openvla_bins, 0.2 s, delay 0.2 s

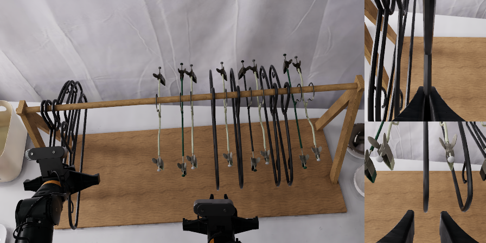R 86 186 851, 5 -51 86, 100 -4 -8, 25. L -271 119 876, -4 -21 98, 100 -8 2, 3. Camera 1075, -8 -56 -83

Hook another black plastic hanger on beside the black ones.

128 128 128 128 128 128 67 125 124 127 124 133 129 0
